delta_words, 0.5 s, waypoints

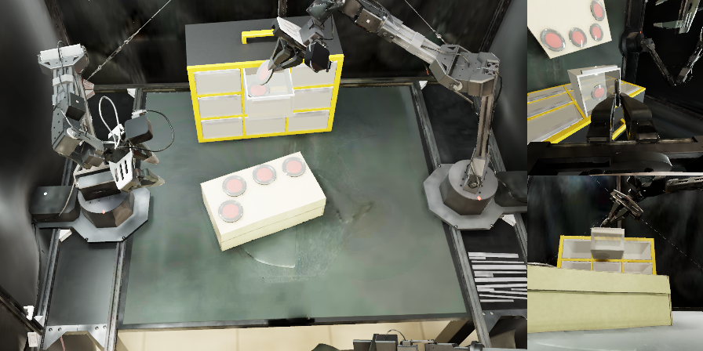R 24 918 921, -63 75 -19, -75 -65 -8, 11. L -233 1000 682, 68 72 17, -27 2 96, 61. Camera 1264, 0 83 56, 100 0 0

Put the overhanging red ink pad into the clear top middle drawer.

R left 15 down 41 away 2 tipaway 1 cw 1 tipright 10 close 11 L right 2 up 3 near 2 tipaway 1 tipright 1
